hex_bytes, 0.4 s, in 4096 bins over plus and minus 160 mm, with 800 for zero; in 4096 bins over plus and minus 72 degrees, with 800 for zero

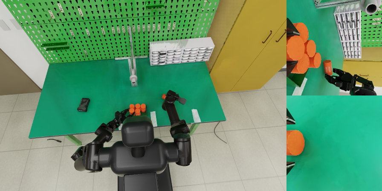R 217 1358 799, 2 93 38, -46 34 -82, 65. L -139 1310 643, 67 18 72, 73 0 -68, 47. Camera 1394, -2 85 53, 100 3 0

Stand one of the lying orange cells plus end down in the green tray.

8088078677FE7FC8016227847FA81B800800800B8B
